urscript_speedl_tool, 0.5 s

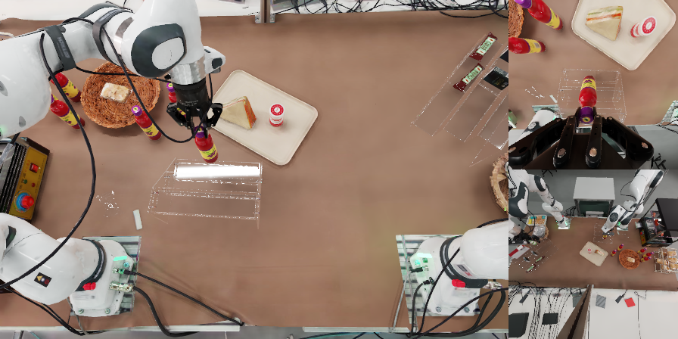R -163 716 354, -1 94 -34, 100 0 -2, 29. Camera 1008, -3 94 33, 100 3 0

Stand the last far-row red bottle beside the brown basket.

speedl(in_tool([0.104, -0.106, 0.011, 0.00, 0.00, 0.00]), a=5)
rq_move(255)
